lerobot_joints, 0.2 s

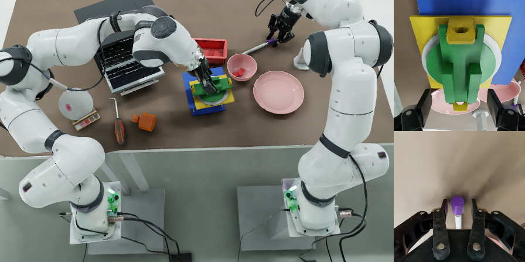R joints 7 35 -10 -92 29 111 49, 638 -315 14, -19 38 -91, -90 -43 1, 42. L joints -145 -80 73 -132 78 109 161, 341 -42 161, 8 -41 -91, 98 21 0, 70. Camera -317 18 1165, 42 0 -91, -2 -100 -1
{"right_j1.pos": 7.1, "right_j2.pos": 34.7, "right_j3.pos": -10.0, "right_j4.pos": -91.5, "right_j5.pos": 29.5, "right_j6.pos": 111.2, "right_j7.pos": 49.3, "right_grip.pos": 48, "left_j1.pos": -145.0, "left_j2.pos": -79.8, "left_j3.pos": 72.9, "left_j4.pos": -132.0, "left_j5.pos": 78.0, "left_j6.pos": 109.3, "left_j7.pos": 161.0, "left_grip.pos": 80}

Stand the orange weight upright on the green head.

{"right_j1.pos": 7.1, "right_j2.pos": 34.7, "right_j3.pos": -10.0, "right_j4.pos": -91.5, "right_j5.pos": 29.5, "right_j6.pos": 111.2, "right_j7.pos": 49.3, "right_grip.pos": 48, "left_j1.pos": -142.5, "left_j2.pos": -79.9, "left_j3.pos": 68.5, "left_j4.pos": -132.5, "left_j5.pos": 74.0, "left_j6.pos": 105.6, "left_j7.pos": 162.1, "left_grip.pos": 80}
